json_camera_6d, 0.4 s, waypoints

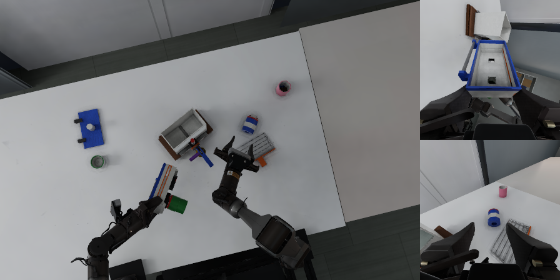R 113 15 1404, 30 -78 55, 91 40 9, 66. L -170 206 1249, 67 -49 55, 25 -55 -80, 76. Camera 1499, 0 -15 -99
{"right": {"position": [0.113, 0.015, 1.404], "rotation": [0.289, -0.471, -0.833, 0.910, 0.404, 0.087], "gripper": 0.066}, "left": {"position": [-0.170, 0.206, 1.249], "rotation": [-0.695, -0.676, 0.246, 0.249, -0.547, -0.799], "gripper": 0.076}}

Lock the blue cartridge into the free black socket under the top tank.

{"right": {"position": [0.118, 0.013, 1.446], "rotation": [0.198, -0.562, -0.803, 0.920, 0.389, -0.045], "gripper": 0.066}, "left": {"position": [-0.162, 0.212, 1.251], "rotation": [-0.668, -0.683, 0.296, 0.223, -0.563, -0.796], "gripper": 0.035}}
